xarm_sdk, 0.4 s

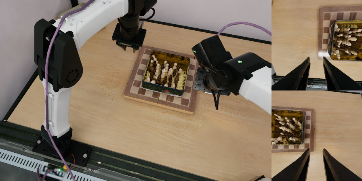R 300 -128 176, 52 -6 -85, 0 -100 7, 29. L 373 164 177, 15 7 -99, 2 -100 -7, 29. Camera -119 6 725, 51 14 -85, 27 -96 0
right.set_servo_cartesian([299.8, -128.1, 175.7, 175.3, -31.6, 2.2])
right.set_gripper_position(291)
left.set_servo_cartesian([372.7, 163.5, 177.2, -176.1, -8.5, 0.5])
left.set_gripper_position(288)

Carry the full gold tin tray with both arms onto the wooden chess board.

finish()
